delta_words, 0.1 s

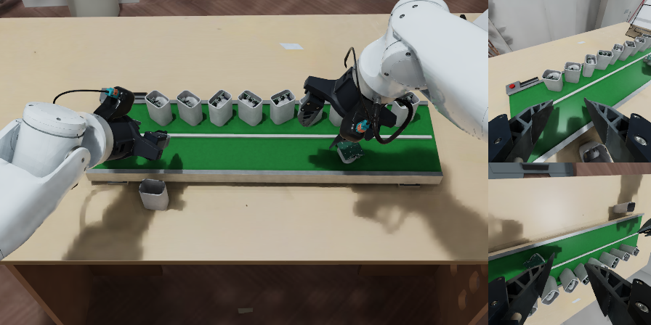R 109 737 564, -37 91 17, -89 -40 21, 50. L -178 765 591, 36 69 63, 87 1 -50, 51. Camera 869, -2 82 57, 100 2 0

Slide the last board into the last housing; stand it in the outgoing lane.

R right 12 down 6 away 1 tipaway 3 ccw 4 tipright 3 open 1 L right 4 down 10 near 30 tipnear 1 ccw 2 open 1
